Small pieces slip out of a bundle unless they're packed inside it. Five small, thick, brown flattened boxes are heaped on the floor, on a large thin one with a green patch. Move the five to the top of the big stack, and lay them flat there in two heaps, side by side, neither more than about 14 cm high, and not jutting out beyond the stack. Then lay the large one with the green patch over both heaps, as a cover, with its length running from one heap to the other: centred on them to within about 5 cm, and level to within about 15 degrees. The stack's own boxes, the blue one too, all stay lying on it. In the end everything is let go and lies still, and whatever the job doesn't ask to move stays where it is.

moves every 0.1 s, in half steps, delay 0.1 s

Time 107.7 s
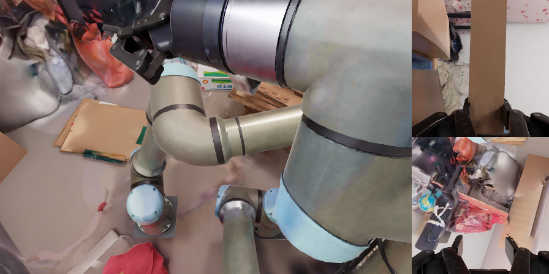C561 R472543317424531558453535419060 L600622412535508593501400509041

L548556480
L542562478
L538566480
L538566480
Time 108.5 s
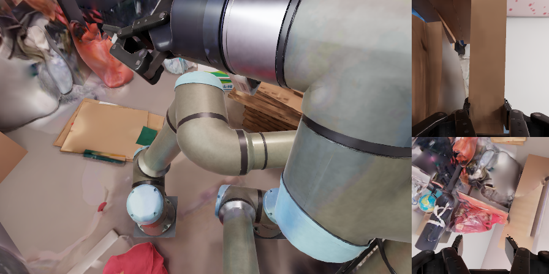C561 R472543317424531558453535419060 L615643404536508593501400509041

L521540488
L511520495
L504510498
hold
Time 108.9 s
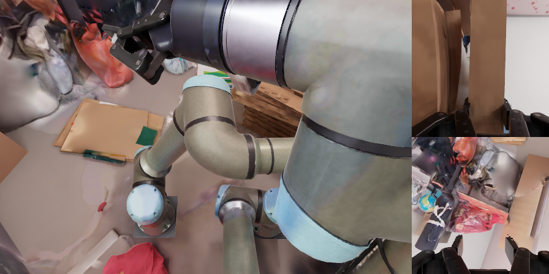C561 R472543317424531558453535419060 L618649402536508593501400509041

hold
L500504500
L500506500
L500506500
L500506500
L500506500
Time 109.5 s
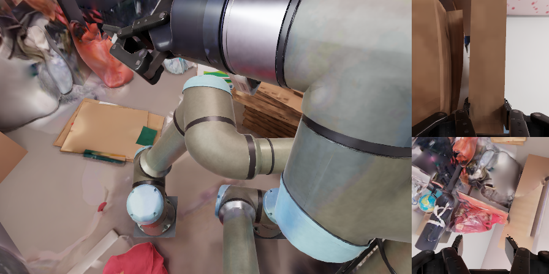C561 R472543317424531558453535419060 L618650402535508593501400509041

L500506500
L500506500
L500504500
L500506500
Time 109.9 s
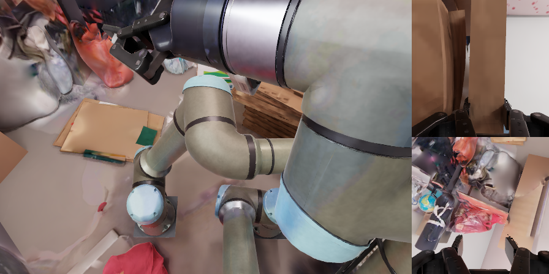C561 R472543317424531558453535419060 L618651402535508593501400509041

L502504500
L500506500
L500504500
L500504500
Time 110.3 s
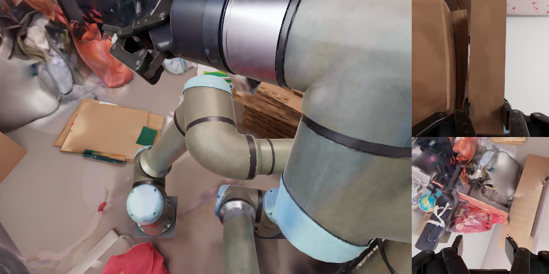C561 R472543317424531558453535419060 L619652402535508593501400509041

L500504500
L500506500
L500506500
L500506500
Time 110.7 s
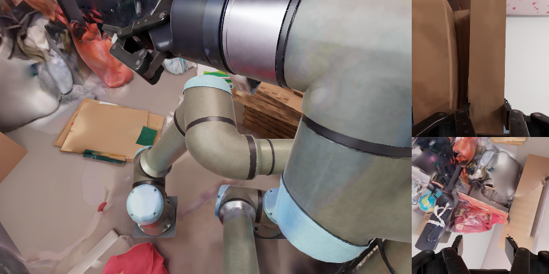C561 R472543317424531558453535419060 L619653402535508593500400509041

L500506500
L500508500
L500506500
L500506500
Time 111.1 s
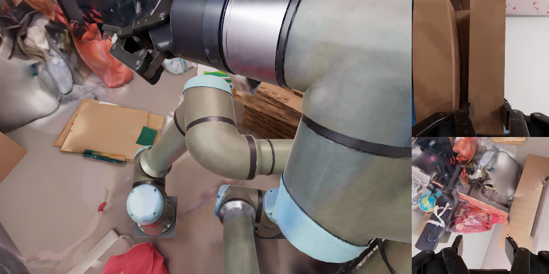C561 R472543317424531558453535419060 L619653402535508593500400509041

L500506500
L500508500
L500508500
L500500500
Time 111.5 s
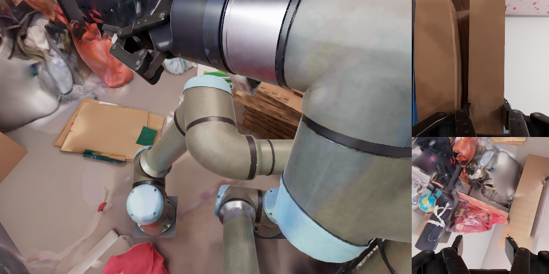C561 R472543317424531558453535419060 L619654402535508593500400509040

L500500500
L500498498
hold
hold
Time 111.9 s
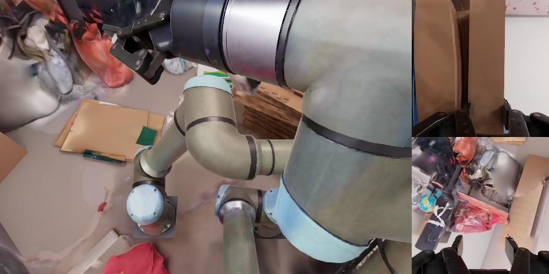C561 R472543317424531558453535419060 L618654402535508593501400509040

hold
hold
L500498500
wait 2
L500496502
L500496502
L500496502
L500496502
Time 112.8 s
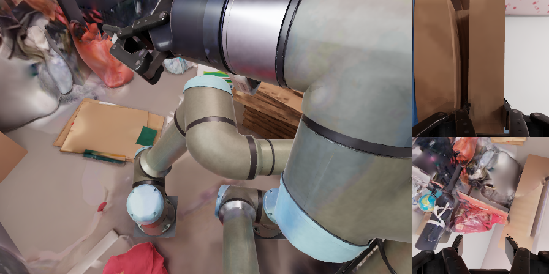C561 R472543317424531558453535419060 L619654402536508593501400509040

L500496502
L500496502
L500496502500500500514
L500494502500500500509
L500494502496500502514
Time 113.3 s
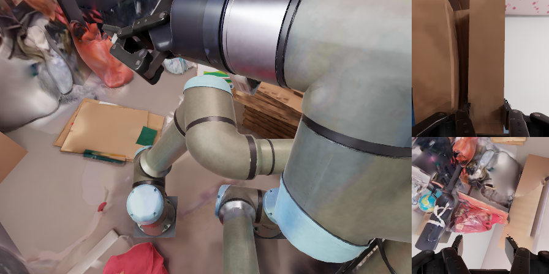C561 R472543317424531558453535419060 L619653402536508593501400509043

L500496504492500503509
L501498506479500506509
L503500506473500509506
L500498496471500511509
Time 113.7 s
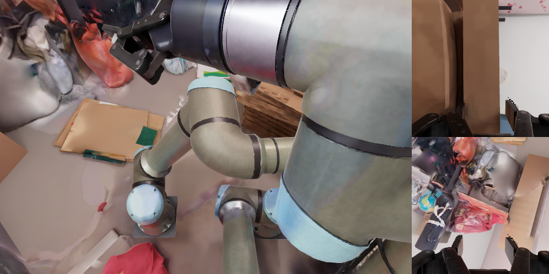C561 R472543317424531558453535419060 L619652403535517592503401517057

L495500487475500510500
L487502465485500505500
L481502446494500501500
L475498429
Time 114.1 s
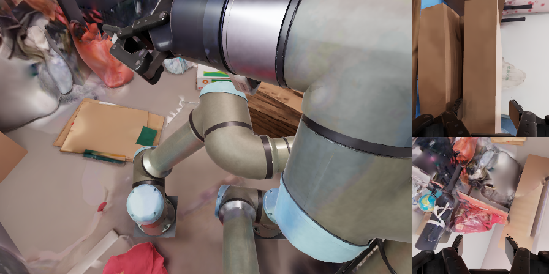C561 R472543317424531558453535419060 L617652400534531589508405530064

L473490429
L479490442
L484492456
L492494479
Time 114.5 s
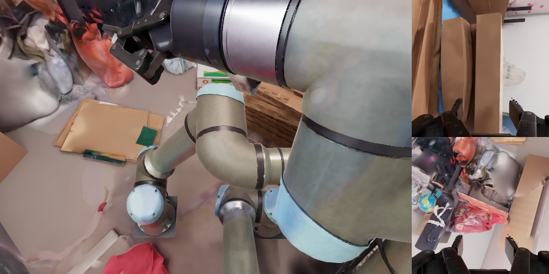C561 R472543317424531558453535419060 L613651388534531589508405530064

L495496489
hold
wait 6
L488500503
L473500506
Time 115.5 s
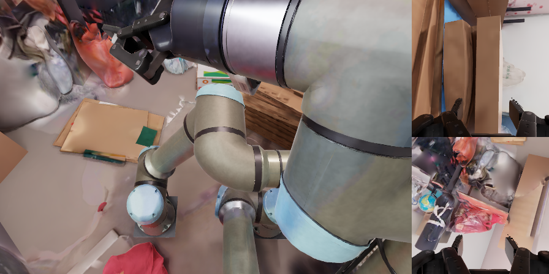C561 R472543317424531558453535419060 L612650386534531589508405530064

L439498510
L412496514502500500500
L374496520
L357494523504502500500
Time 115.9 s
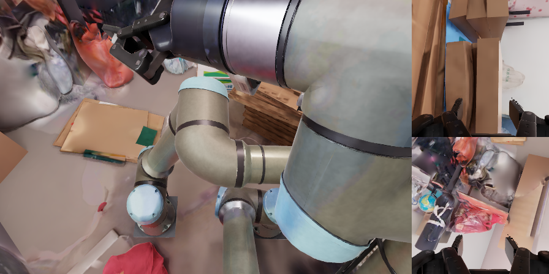C561 R472543317424531558453535419060 L600650388534530589509405529064

L343494525504502498494
L345494523504502498494
L343494523502502500492
L345494523
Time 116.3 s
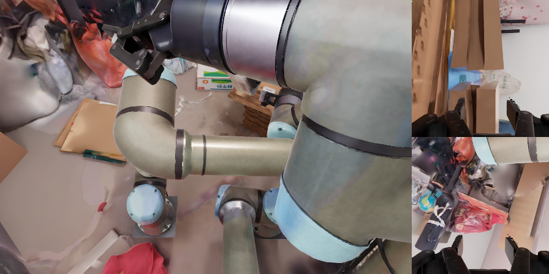C561 R472543317424531558453535419060 L572649392535528589509404527058

L345494523502502500495
L345496523504502498500
L343498523504502498495
L343498523
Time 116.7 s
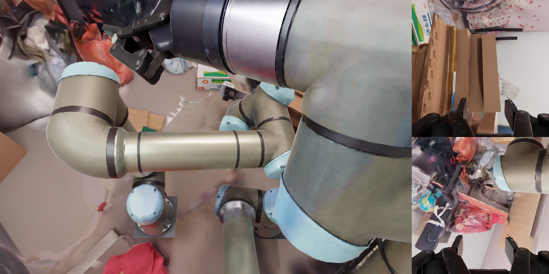C561 R472543317424531558453535419060 L543648396536527589509404525053

L343504521500500500495
L344508517
L344516515
L344520513498498502500
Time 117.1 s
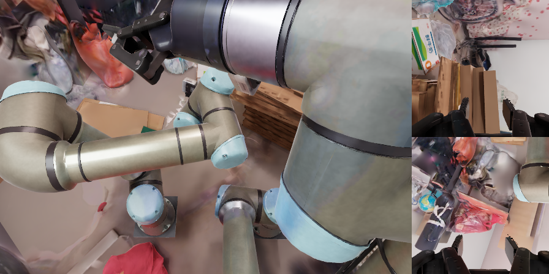C561 R472543317424531558453535419060 L514649400536526589509404525048

L346528512
L346532510496498504500
L353536508494498501500
L359538507492496503500
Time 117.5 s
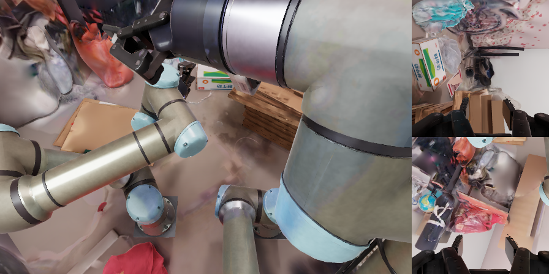C561 R472543317424531558453535419060 L485654402535529589510404527048

L369542504494496501500
L375542502494496503500
L381544503494496503500
L381544503492494503500
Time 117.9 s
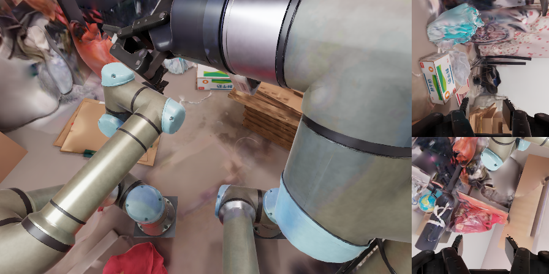C561 R472543317424531558453535419060 L461661402533533589511406531048

L375546502492494501500
L371550502492496503500
L363560499492496503500
L362566495492496503500
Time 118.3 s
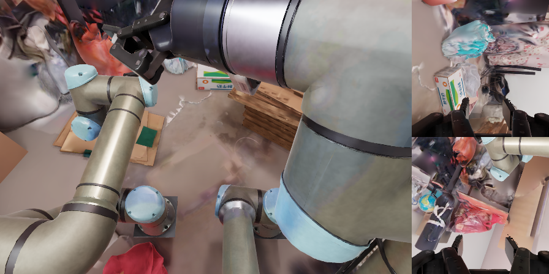C561 R472543317424531558453535419060 L438670402529538588512408537048

L362578489492494503500
L367584485492494503500
L374596478490494503500
L378600474490496503500
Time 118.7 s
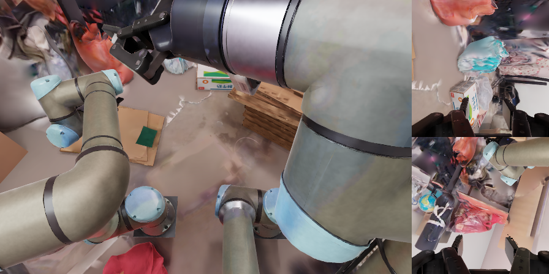C561 R472543317424531558453535419060 L414685400525544586512410542048

L388610469492496503500
L395614466492496501500
L405622459492496501500
L412626455492496501500
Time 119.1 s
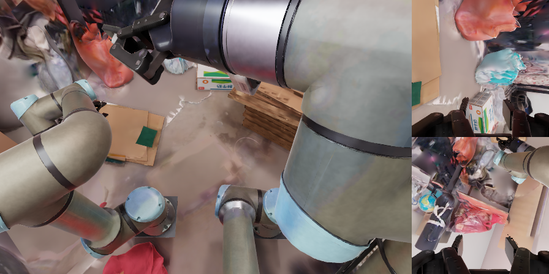C561 R472543317424531558453535419060 L393705394522549584512413548048

L422632450494496503500
L428634449492496503500
L437636446492498501500
L443638444492498501500
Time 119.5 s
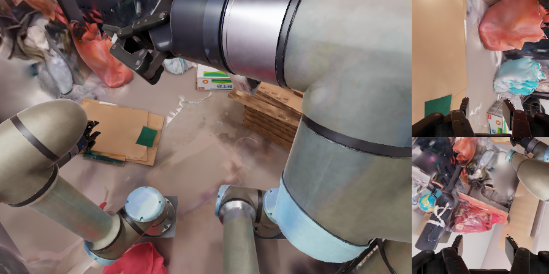C561 R472543317424531558453535419060 L379729385519554582512416553048

L445640443494498501500
L445640443494496501500
L445640443494496501500
L445640443494496501500
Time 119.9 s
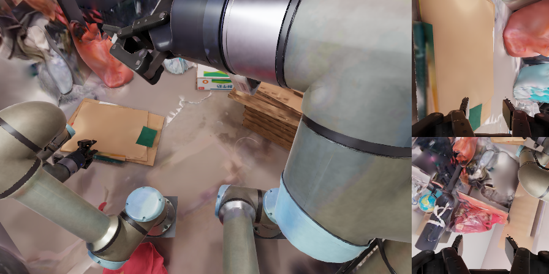C561 R472543317424531558453535419060 L369754374517558580512419557048

L453622449494498501500
L458608454
L473572469496500500500
L482550478
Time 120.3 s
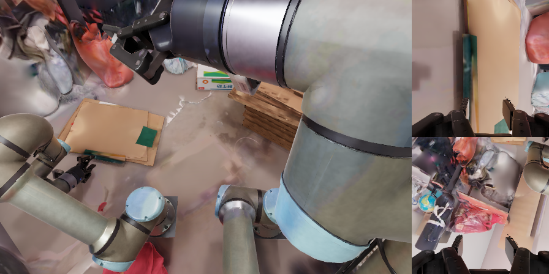C561 R472543317424531558453535419060 L361776366516561578512421560048

L493520491
L497512494
hold
hold
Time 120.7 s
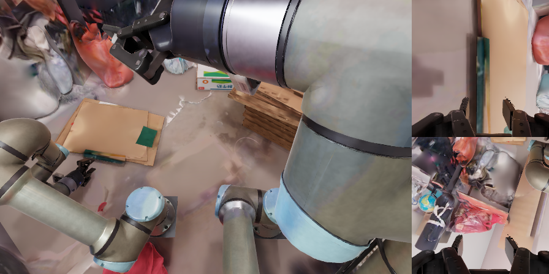C561 R472543317424531558453535419060 L359780364516561577512421560048

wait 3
R496508516489498505500 L499512508500498500494
R495516530479496512500 L501522514500498500494
R488536563456492524500 L501544528500500502482
R482550583439490530500 L503556536500500500488
R468576607412488540500 L500556540500500500481
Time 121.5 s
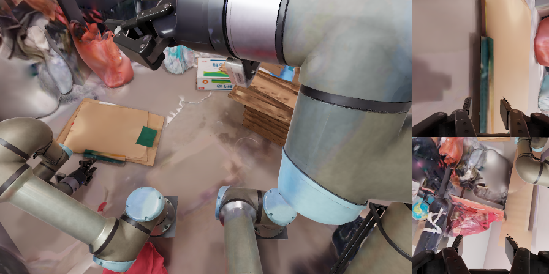C561 R471547324419533549453515413060 L359785367515561577512421560035

R459594617395488544500 L501548536500500500493
R449612618383488543500 L503530532500500502493
R445616609382490539500 L505520531
R439626593378490533500 L505508529
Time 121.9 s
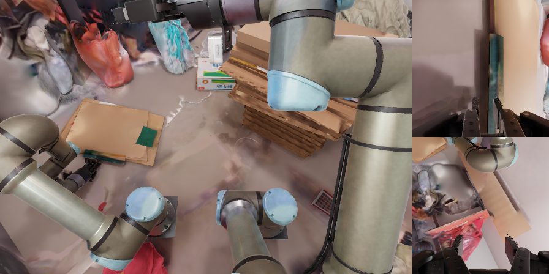C561 R463565345408532520464447423060 L359793373515561578512421560022

R438632584377492528500 L505504531
R433640568373492522500 L505502529
R432644560374492518500 L504500524
R430648544372492512500 L501498514500500500478
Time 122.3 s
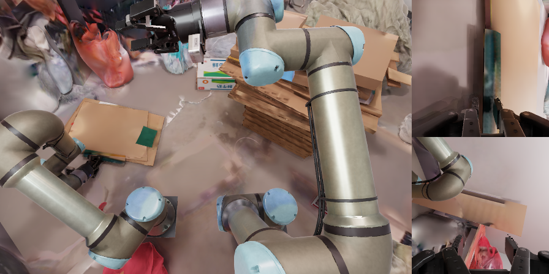C561 R452589360402521493481403485060 L361794378515561577511421560022

R432648538372492510500 L499498508500502500478
R431652526369490506500 L498498504500502500479
R432652522371490506500 L500498502500500500484
R435656512369490504500 L502498500500500500485
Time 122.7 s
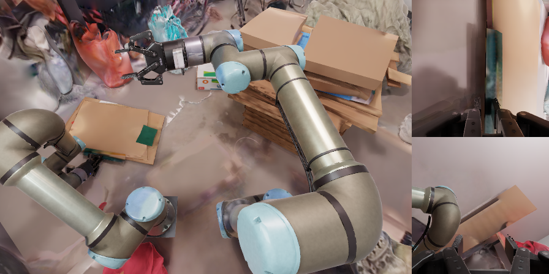C561 R439617366402502478485422561060 L361794380516562577512421560016

R437658508369492504500 L500500500500500500485
R443660503369494502500
R445660503371496500500 L500498500
R453664504373498502500 L502488500496500502490
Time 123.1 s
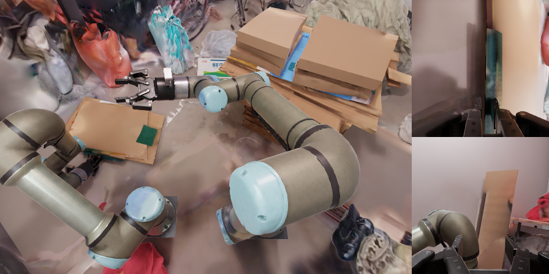C561 R428646368404481481482492598060 L360794380516562577512421560015

R459666504377502502500 L502474500492500501490
R471670507383508503500 L499456506487500505490
R481672510389512502500 L501448506485500505490
R495674516397518502500 L501442510484500504490
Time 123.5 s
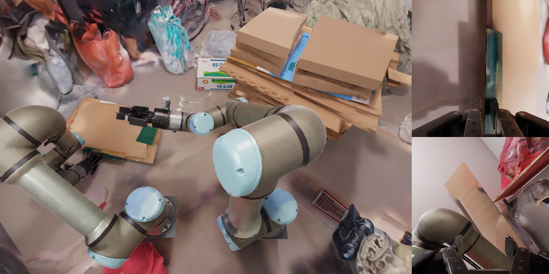C561 R421676369404472502484563576060 L361789380515566574513425565014

R502674518403522501500 L501442510482500504490
R515674515416526500500 L501442512482500504490
R523672510424528499500 L503442512481500506490
R534672503432530498500 L503452512485500505490
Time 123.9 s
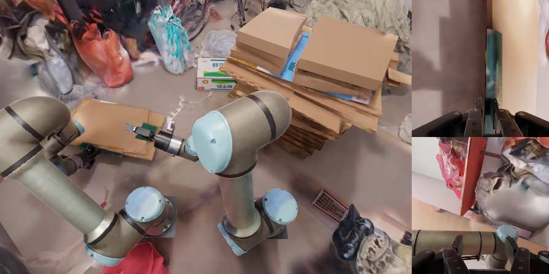C561 R422708372407481531490595529060 L361779382513574566515433573013

R540670498436530496500 L501460512487500505490
R545670492444528495500 L499478506494500501490
R549668489450526495500 L500488504
R541668490462522494500
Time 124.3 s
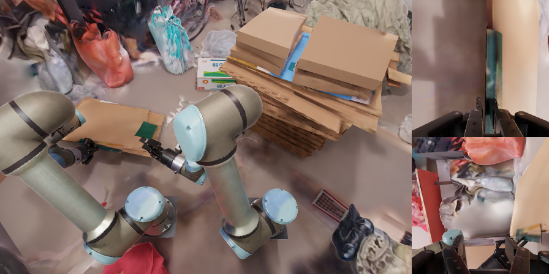C561 R429739372414500551495600492060 L362772383511579560516439577012

R535666491470518495500
R514642497484510496500
R504618500494504499500
R496580502
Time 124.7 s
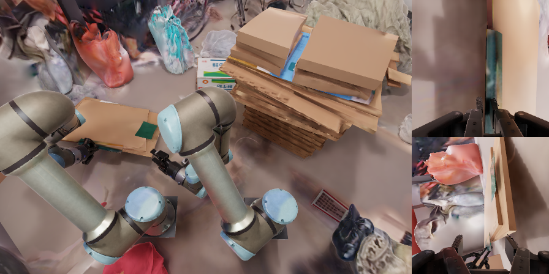C561 R435767371420511559496597476060 L362772383511579560516439577012

R500560498
R500528500
R500512500
hold
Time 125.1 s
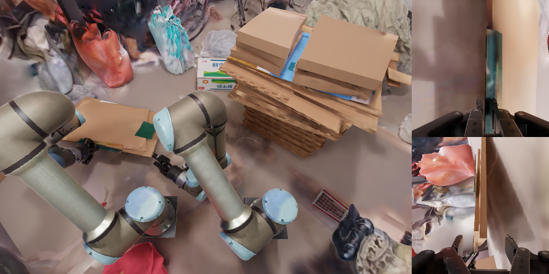C561 R434777371420511559495597476060 L362772383511579560516439577011

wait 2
R491500505
R483502512
R468504523
R459504530
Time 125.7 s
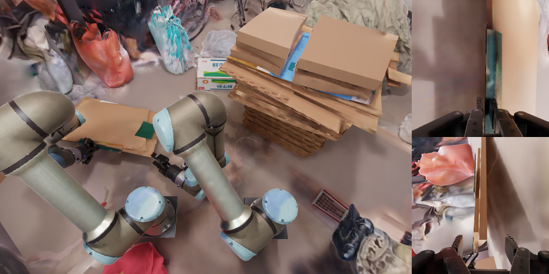C561 R433777372420511559496597476060 L362772383511579560516438577011

R455506534
R455506534
R463506527
R472506519
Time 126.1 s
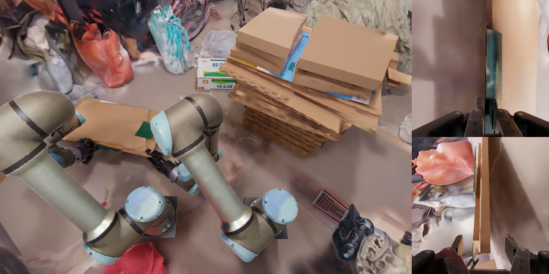C561 R425778378420511559495597476060 L362772383511579560516438577011

R487504509498500500460
R494502503498500500460
R498502500500500500460
R498500500500500500460
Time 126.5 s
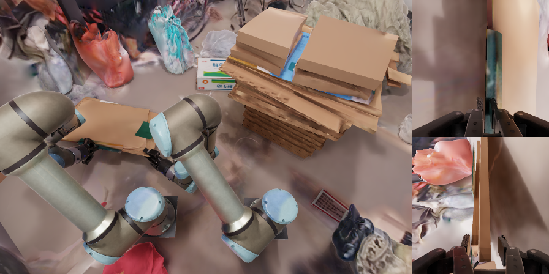C561 R422779380420511559496597475033 L362772383511579560516439577010

R500500500500500500475
R500500498500500500475 L500500500500500500492
R500500498500500500476 L500500500500500500493
L500500500500500500493
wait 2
L500500500500500500514
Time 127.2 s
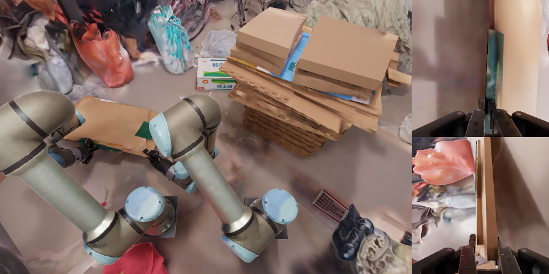C561 R422779380420511559496597476024 L362772383511579560516439577007

hold
L500498498500500500509
hold
L500498498500500500504
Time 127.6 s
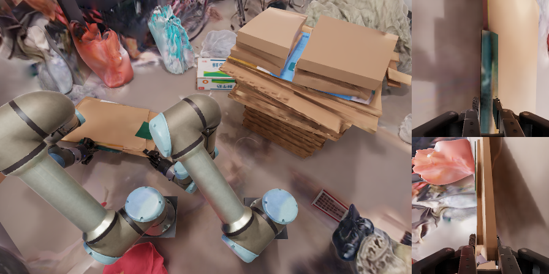C561 R422779380420511559496597475024 L362772383511579561516438577019

L500500498500500500508
L500500498500500500516
L500500498500500500508
L500498498500500500515
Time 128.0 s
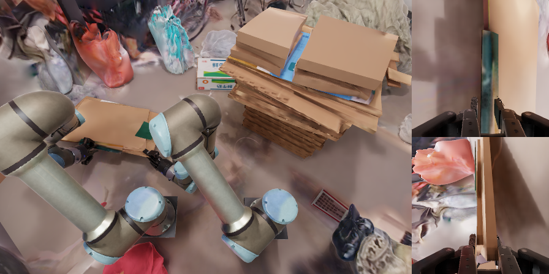C561 R422779380420511559496597476024 L362772383511579561516438577029

L500498498500500500508
L500498498502500500512
L498500498504500498505
L496500500516500498508
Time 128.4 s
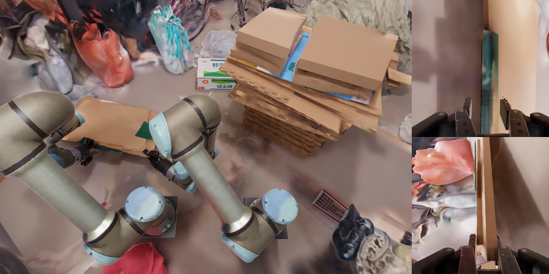C561 R422779380420511559496597476024 L362772383511578561516438577042

L496502500527500494500
L496506498545502490509
L496508496557502487506
L494508495566502486511
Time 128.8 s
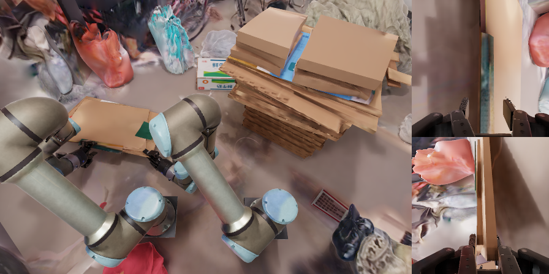C561 R422779380420511559496597476024 L361772383514564576514423562051

L496508496564502486506
L498510504549502489508
L501510512535500491500
L507512533516500496500
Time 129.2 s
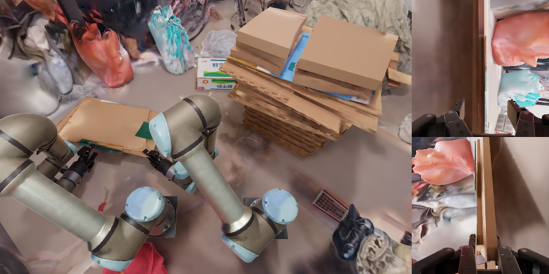C561 R422779380420511559496597475024 L360773383519531593508405530061

L512516545506500497500
L513516549
L510514539
L506508521500500500460
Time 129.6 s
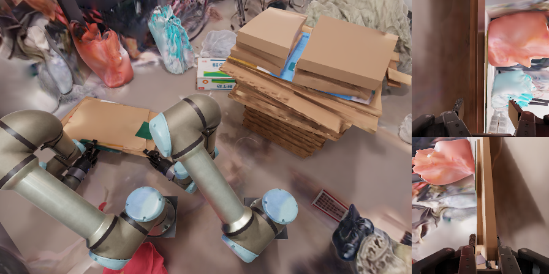C561 R422779380420511559496597475024 L361775391519526595506403525062

L505506509500500500460
L502504500500500500460
L502504500500500500460
L502502500500500500470
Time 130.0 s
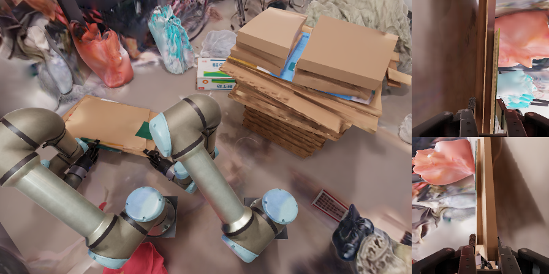C561 R422779380420511559496597476024 L361776393519526595506403525026

L502502500500500500478
L502502500500500500479
L502500500500502500479
hold
R500500500500500500518
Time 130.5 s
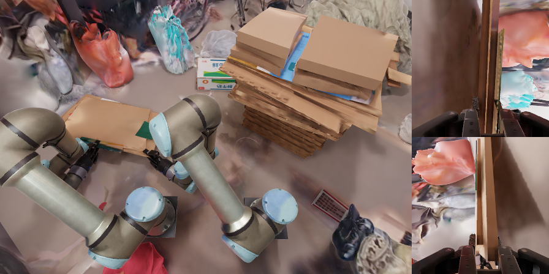C561 R422779380420511559495597476025 L361776393519526595506403525021

R500500498500500500518
R502500498500500500532
R502500496500500500524
R511498493500500500512
